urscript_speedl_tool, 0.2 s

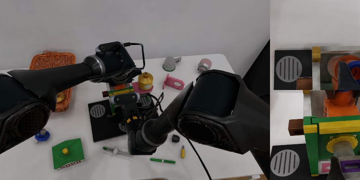R -32 574 370, -22 50 84, 97 0 26, 38. L -60 527 446, -12 87 48, 97 0 25, 26. Camera 695, 0 80 60, 100 0 0

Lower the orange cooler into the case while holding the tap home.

speedl(in_tool([0.000, 0.000, 0.000, 0.00, 0.00, 0.00]), a=5) # right
rq_move(255) # right
speedl(in_tool([-0.011, -0.001, 0.028, 0.00, 0.00, 0.00]), a=5) # left
rq_move(255) # left
